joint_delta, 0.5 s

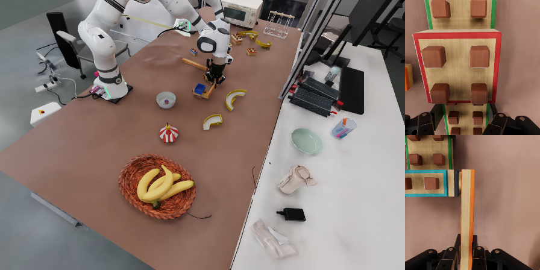R joints 66 43 -37 -103 31 134 -80, 538 -181 39, 1 -4 -100, 100 9 1, 17. L joints -58 46 9 -95 -31 150 -119, 472 -28 14, 2 -26 -97, 100 8 0, 64. Camera 851 -1151 851, -20 55 -81, 90 43 7

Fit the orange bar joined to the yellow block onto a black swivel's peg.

R486498512499508512476483 L500500500500500501499460
